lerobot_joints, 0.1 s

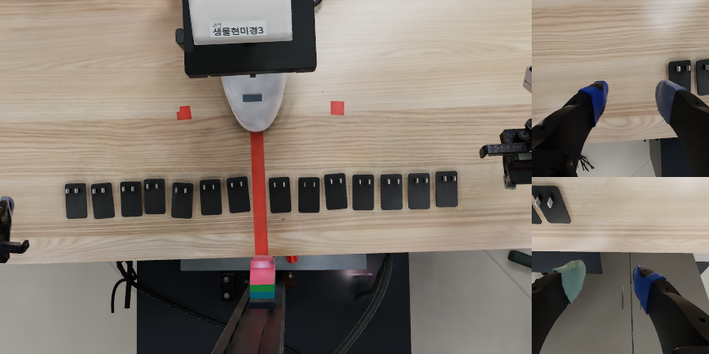R joints 32 61 -57 68 75 -4 -74, 179 -326 97, -34 -1 -94, 2 -100 0, 40. L joints 49 -67 -1 96 -62 4 6, 165 336 96, 54 -3 -84, -8 -100 -1, 40. Camera 154 -29 714, 6 3 -100, -2 -100 -3
{"right_j1.pos": 32.3, "right_j2.pos": 60.8, "right_j3.pos": -57.0, "right_j4.pos": 68.3, "right_j5.pos": 75.2, "right_j6.pos": -4.5, "right_j7.pos": -73.7, "right_grip.pos": 40, "left_j1.pos": 48.8, "left_j2.pos": -67.0, "left_j3.pos": -1.0, "left_j4.pos": 95.7, "left_j5.pos": -61.7, "left_j6.pos": 3.8, "left_j7.pos": 5.8, "left_grip.pos": 40}

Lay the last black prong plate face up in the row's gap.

{"done": true}
